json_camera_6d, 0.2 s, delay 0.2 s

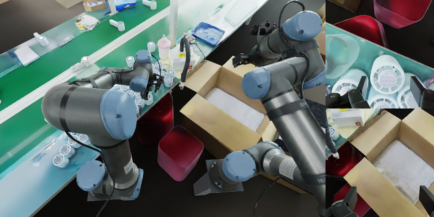R 353 -186 746, -2 7 100, 100 -5 3, 87. L -90 -85 1069, 0 51 86, -32 82 -48, 65. Camera 954, 0 -51 -86
{"right": {"position": [0.353, -0.186, 0.746], "rotation": [-0.055, -0.996, 0.071, 0.998, -0.054, 0.026], "gripper": 0.087}, "left": {"position": [-0.090, -0.085, 1.069], "rotation": [0.947, 0.273, -0.167, -0.320, 0.815, -0.483], "gripper": 0.065}}

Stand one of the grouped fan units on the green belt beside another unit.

{"right": {"position": [0.353, -0.186, 0.746], "rotation": [-0.055, -0.996, 0.071, 0.998, -0.054, 0.026], "gripper": 0.087}, "left": {"position": [-0.088, -0.073, 1.088], "rotation": [0.947, 0.273, -0.168, -0.320, 0.814, -0.484], "gripper": 0.065}}
